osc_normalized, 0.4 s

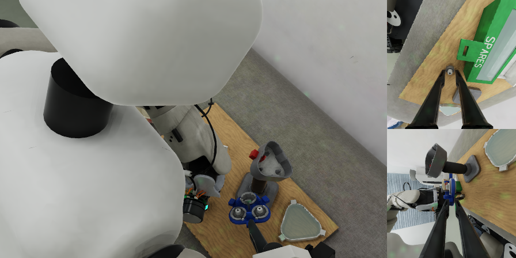R 205 -96 113, 42 85 -31, -3 -33 -94, 7. L 199 18 29, 1 0 -100, 77 64 1, 16. Camera -46 -261 819, 34 44 -83, 79 -61 0

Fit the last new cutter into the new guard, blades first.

[0.000, 0.000, 0.000, 0.000, 0.000, 0.000, 1.00, -0.006, -0.001, 0.017, 0.009, 0.005, -0.008, 1.00]
